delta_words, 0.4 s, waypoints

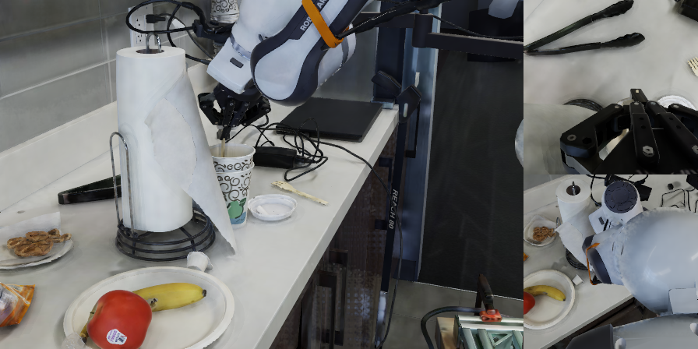R -68 342 1106, -30 83 47, 93 15 33, 3. Camera 502, 0 36 93, 100 0 0

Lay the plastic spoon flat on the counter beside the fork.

R right 9 up 127 near 1 close 2
